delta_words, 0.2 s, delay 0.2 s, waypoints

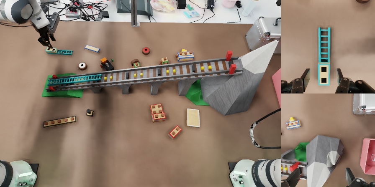R 565 395 569, -4 100 -7, 100 4 -4, 88. L -506 765 710, 0 100 -1, -5 -1 -100, 55. Camera 847, 2 89 45, 100 -3 0

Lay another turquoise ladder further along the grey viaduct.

L right 2 down 56 away 1 tipaway 0
